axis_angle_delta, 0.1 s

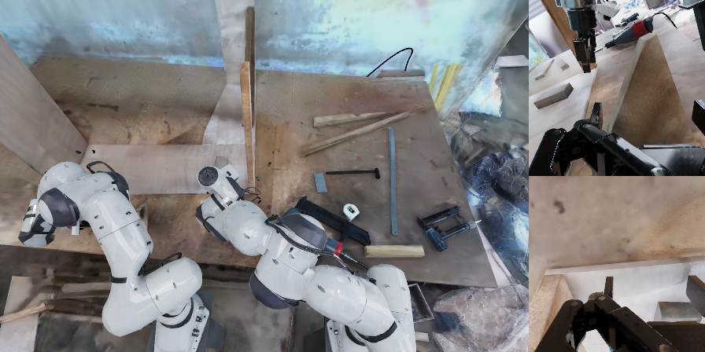R 487 222 52, 37 -1 -93, 1 100 -1, 73. L 314 580 85, 15 -98 -11, -91 -9 -41, 88. Camera -116 17 1141, 54 3 -84, 8 -100 1

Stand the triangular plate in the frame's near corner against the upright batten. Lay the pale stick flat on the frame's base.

right position: -2.2 -3.0 -0.2; rotation: 0.45 -0.10 0.89 1.3; gripper: 7.3
left position: 0.4 0.0 0.0; rotation: 0.61 -0.09 -0.79 6.6
